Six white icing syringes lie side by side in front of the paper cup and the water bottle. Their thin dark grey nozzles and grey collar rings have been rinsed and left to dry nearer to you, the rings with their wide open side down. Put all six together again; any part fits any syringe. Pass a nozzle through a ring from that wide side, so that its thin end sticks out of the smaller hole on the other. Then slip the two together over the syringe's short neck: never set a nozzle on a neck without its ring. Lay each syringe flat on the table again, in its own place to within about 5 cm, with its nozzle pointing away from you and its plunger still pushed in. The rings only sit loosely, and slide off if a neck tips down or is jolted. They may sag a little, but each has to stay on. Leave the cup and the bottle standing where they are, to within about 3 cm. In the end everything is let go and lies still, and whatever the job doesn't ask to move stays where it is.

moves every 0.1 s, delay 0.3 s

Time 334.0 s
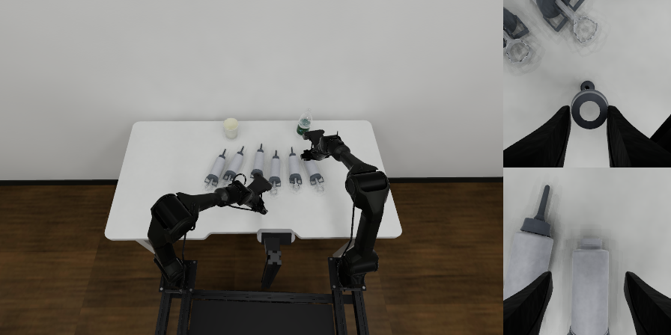C560 R570751410493595531598500522060 L512751355529593524567498426031

R503527500 L504533504
R503520500 L502526501
R502516501 L500521499
R502513500 L500515499
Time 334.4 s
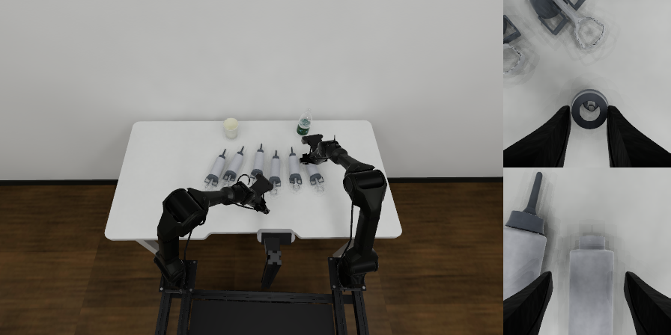C560 R570760410493595531598500522060 L514761359530592525568498427031

R502510500 L499511498
R502508499 L499508498
R502506499 L499507498
R502506500 L500498499496499504490
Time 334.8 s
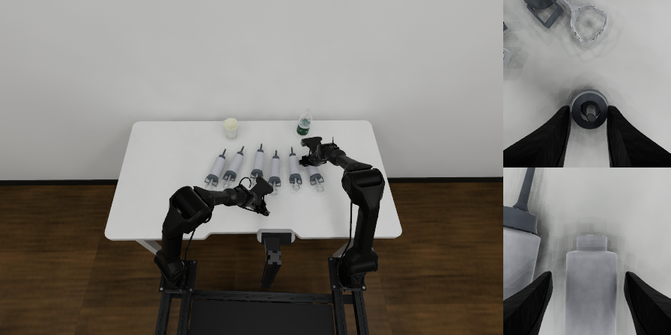C560 R570763410493595532598500522060 L515765359530592525568498426031

R503506499 L502488500493499507490
R502506499 L502488500494499506514
R502503500 L500492500496500504512
R501502500500501500470 L499498499498500502508
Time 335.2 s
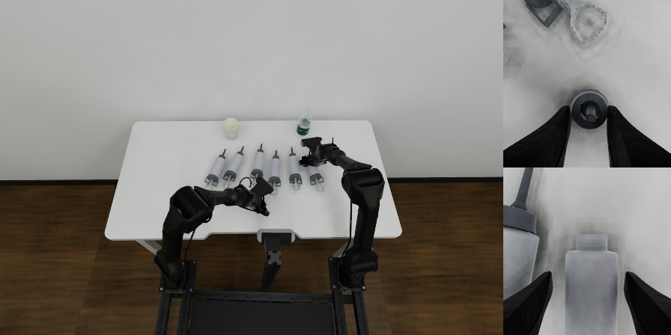C560 R570764410493595531598500522060 L515764359528593523568498427031

R500501500500500500470
R500485500500500500482 L500498500
R500470500500500500488 L500498500
R500470500500500500488 L500498500
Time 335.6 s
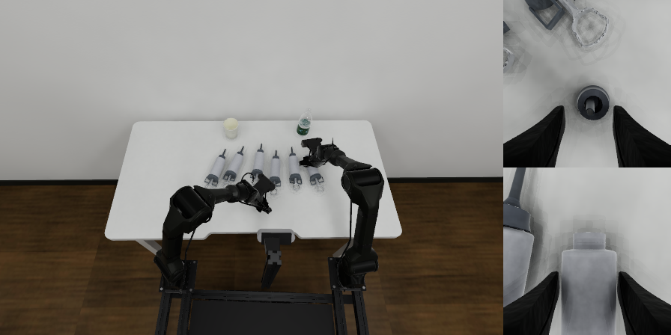C560 R571764410493595531598500521043 L515762359525595520569497427042

R494461499505497500488 L500498500499500501460
R489456497510494500490 L500499500500500500460
R487459495511493499490 L500499500500500500472
R480463492515490499490 L500490500500500500492
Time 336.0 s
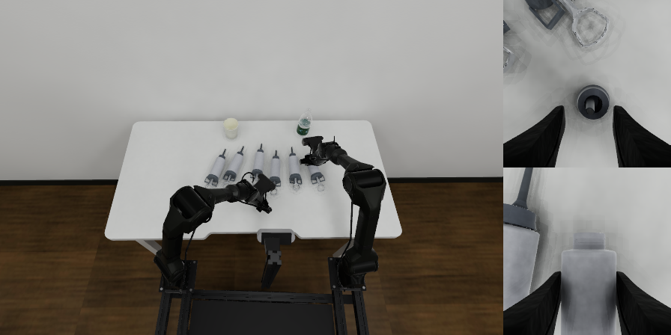C560 R571758409493595531598500521043 L515762359524595520569497427028

R475466490518487499490 L500481500
R473468489520486500490 L500468501
R473469490521485501490 L500459501
R479474494517488501490 L500466501
